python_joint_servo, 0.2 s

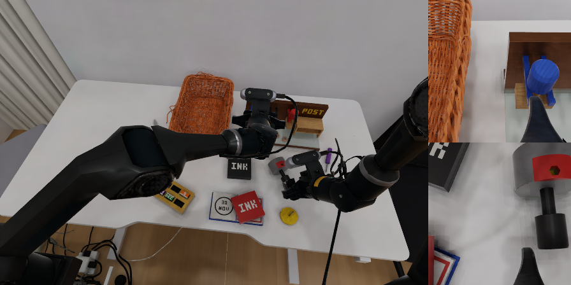R joints 6 121 -24 -16 -35 -4, 292 -239 65, 46 22 -86, 43 -90 0, 47. L joints -55 152 -119 74 45 -104, 468 -117 148, 83 -3 -56, -3 -100 0, 37. Camera -1 -35 681, 55 6 -83, 10 -99 0
right.servo_j([0.113, 2.109, -0.427, -0.286, -0.611, -0.069])
right.gripper.move(0.047)
left.servo_j([-0.963, 2.658, -2.083, 1.287, 0.794, -1.818])
left.gripper.move(0.037)

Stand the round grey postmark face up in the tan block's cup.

right.servo_j([0.118, 2.113, -0.435, -0.288, -0.604, -0.067])
right.gripper.move(0.048)
